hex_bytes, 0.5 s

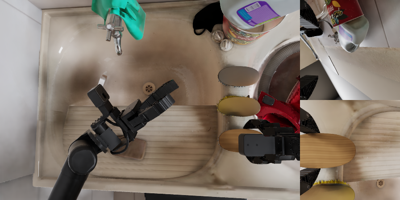R 158 821 -40, -35 94 0, 1 0 100, 66. L -45 662 93, 82 -31 48, -5 -88 -48, 91. Camera 857, -16 98 10, 99 16 0

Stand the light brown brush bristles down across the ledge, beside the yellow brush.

7CC80388B8008008009CA80080080080080080021D
